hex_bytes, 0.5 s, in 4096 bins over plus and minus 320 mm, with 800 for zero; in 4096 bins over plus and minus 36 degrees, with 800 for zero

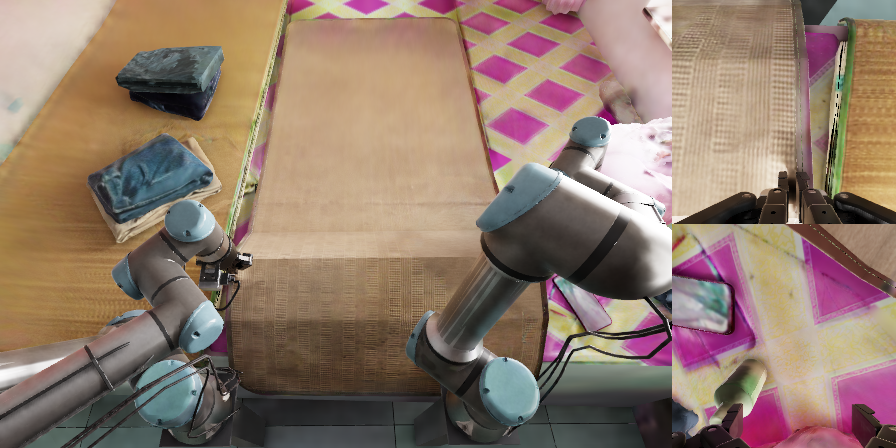R 637 901 619, 33 94 -1, -45 16 88, 88. L -266 878 434, 0 98 18, -100 -1 2, 9. Camera 1053, -1 84 54, 100 1 0

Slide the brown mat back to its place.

8E199C87962193F109010800800800800800800FFA
